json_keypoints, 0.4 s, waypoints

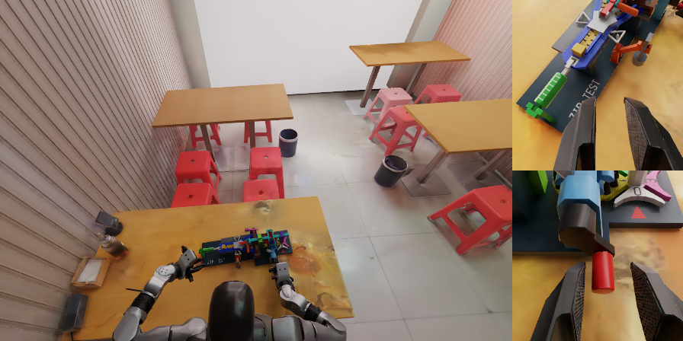R 265 -159 34, 85 6 -52, 8 -100 1, 31. L 266 163 165, 44 -65 -61, -82 -57 1, 19. Camera -74 -67 1085, 67 -2 -74, -6 -100 -3
{"right": {"points": [163.0, -166.1, 96.6, 263.1, -133.6, 33.5, 267.0, -184.9, 34.1]}, "left": {"points": [212.2, 241.5, 238.4, 249.2, 152.0, 164.9, 281.8, 174.3, 164.6]}}

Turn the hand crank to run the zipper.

{"right": {"points": [163.0, -165.5, 96.3, 263.9, -146.5, 33.4, 265.7, -167.3, 33.4]}, "left": {"points": [212.3, 241.4, 238.3, 249.4, 152.0, 164.8, 281.9, 174.3, 164.6]}}
